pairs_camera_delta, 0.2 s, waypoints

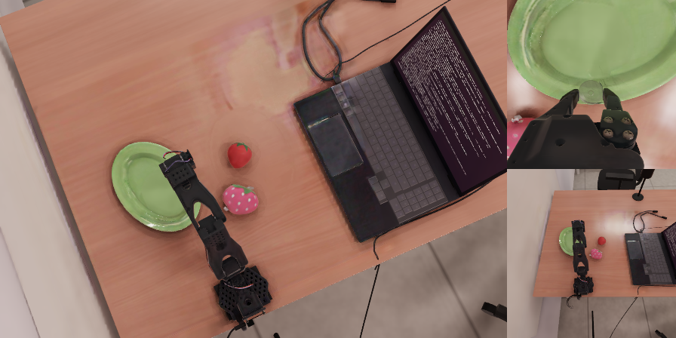R -155 17 1571, 0 21 98, -52 -84 18, 24. Camera 1587, 0 -21 -98

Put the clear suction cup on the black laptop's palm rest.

position x=+43 y=-6 z=-30 rotation rx=+2.5 ry=+0.9 rz=+9.9 grip=-4
